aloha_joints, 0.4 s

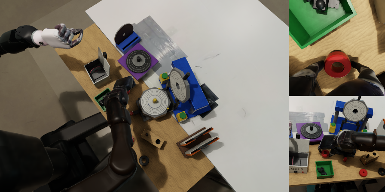R joints -80 -9 89 23 -22 9 28, 456 104 26, -1 -1 -100, 43 90 -1, 42, tips -19 78 183, -19 136 191, -27 87 128, -44 92 126, -64 97 121. L joints -9 61 0 -26 105 -4 23, 423 298 294, 100 8 0, 7 -96 27, 0, tips -2 112 160, -3 141 166, 13 111 115, 30 104 112, 46 110 111. Camera 399 -187 917, 13 24 -96, 85 -52 -1
[-0.154, 1.068, 0.004, -0.445, 1.829, -0.070, 0.407, 0.00, -0.002, 0.112, 0.160, -0.003, 0.141, 0.166, 0.013, 0.111, 0.115, 0.030, 0.104, 0.112, 0.046, 0.110, 0.111, -1.396, -0.151, 1.547, 0.395, -0.378, 0.152, 0.491, 0.42, -0.019, 0.078, 0.183, -0.019, 0.136, 0.191, -0.027, 0.087, 0.128, -0.044, 0.092, 0.126, -0.064, 0.097, 0.121]

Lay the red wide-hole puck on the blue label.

[-0.154, 1.068, 0.004, -0.445, 1.829, -0.070, 0.407, 0.00, -0.002, 0.112, 0.160, -0.003, 0.141, 0.166, 0.013, 0.111, 0.115, 0.030, 0.104, 0.112, 0.046, 0.110, 0.111, -1.416, -0.175, 1.499, 0.364, -0.386, 0.153, 0.536, 0.00, -0.019, 0.077, 0.183, -0.019, 0.137, 0.191, -0.027, 0.087, 0.128, -0.044, 0.092, 0.126, -0.064, 0.097, 0.121]
